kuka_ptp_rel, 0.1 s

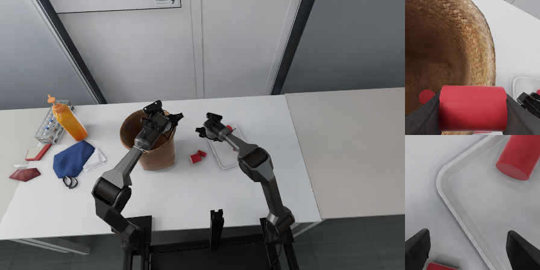R joints 37 124 -103 -14 58 56, 449 -65 88, 34 -4 -94, -30 -95 -7, 73. L joints -33 94 -95 19 66 -63, 396 138 284, 57 3 -82, 35 -91 21, 49. Camera -192 -12 1057, 56 0 -83, -4 -100 -3

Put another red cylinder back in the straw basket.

R: PTP_REL {A1 0.64, A2 0.19, A3 -0.21, A4 -0.21, A5 0.58, A6 1.08}
R: GRIP(73.8)
L: PTP_REL {A1 1.77, A2 0.48, A3 0.83, A4 -1.26, A5 0.02, A6 1.40}
L: GRIP(5.7)
